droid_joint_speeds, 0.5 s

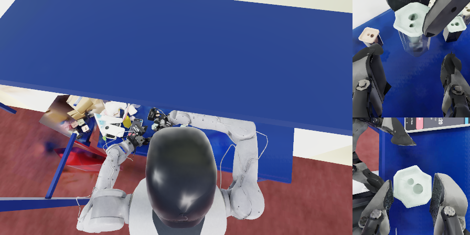R joints 4 -73 -19 -77 9 -19 31, 435 111 175, -1 72 -70, 94 -23 -24, 44. L joints 95 -59 -82 -108 67 -35 -15, 411 148 151, 61 -71 -34, -77 -64 -5, 61. Camera 26 -4 1217, 41 -1 -91, -5 -100 -1

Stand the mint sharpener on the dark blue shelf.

[0.00, 0.00, 0.00, 0.00, 0.00, 0.00, 0.00, 0.70, -0.15, -0.09, 0.11, 0.06, 0.03, 0.05, -0.08, 0.48]
